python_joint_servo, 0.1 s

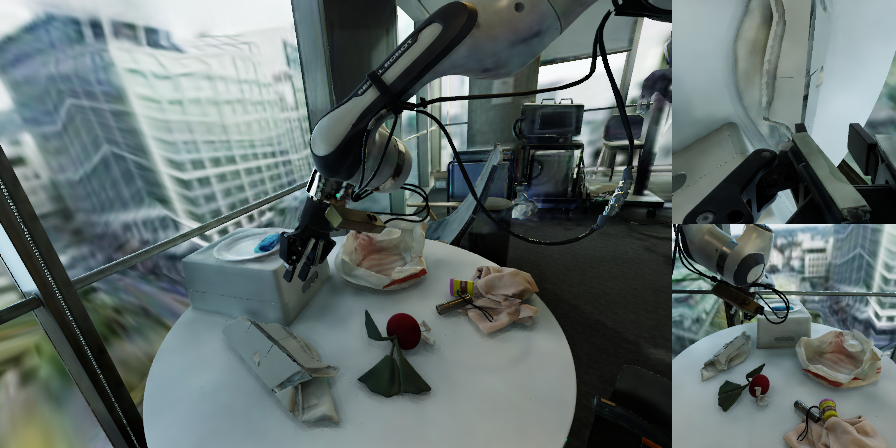R joints -31 33 48 -113 3 153 -5, 647 230 202, 17 48 -86, -22 87 44, 36. Camera 158 417 489, 80 -49 -34, -56 -82 -12
arm.servo_j([-0.535, 0.581, 0.839, -1.977, 0.054, 2.669, -0.082])
arm.gripper.move(0.036)

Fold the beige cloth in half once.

arm.servo_j([-0.507, 0.544, 0.797, -1.995, 0.026, 2.651, -0.041])
